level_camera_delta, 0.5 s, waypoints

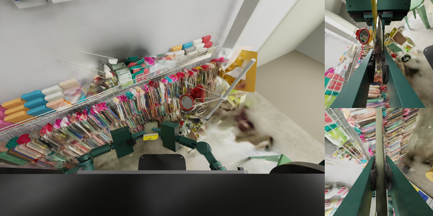R -48 659 233, -78 46 43, 9 76 -65, 11. L -113 641 204, 84 29 46, 8 77 -63, 11. Base. Camera 1590, 0 86 51, 100 0 0

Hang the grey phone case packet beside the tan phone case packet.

R500499501502499499489 L499499502499500499533 B500500500
